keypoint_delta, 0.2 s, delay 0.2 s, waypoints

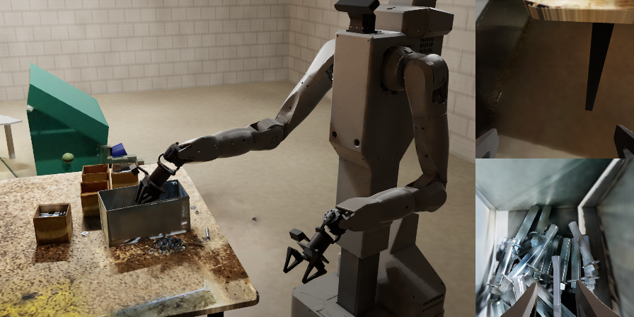R -345 772 1667, -63 75 -22, -33 0 95, 29. L 177 878 1374, -63 61 -49, -51 16 85, 89. Base. Camera 880, 0 34 94, 100 0 0

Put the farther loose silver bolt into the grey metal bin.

R523468503487482487483484495 L500500500503500496498502503 B500500500
